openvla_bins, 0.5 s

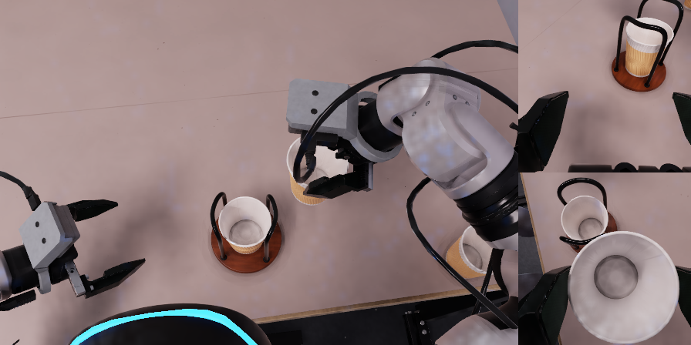R 62 -13 525, -52 31 80, 11 -90 41, 70. L -170 77 566, 78 -24 57, 51 78 -36, 81. Camera 678, 0 -40 -92

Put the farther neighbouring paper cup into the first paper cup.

125 140 121 128 123 116 209 128 128 128 128 128 128 255
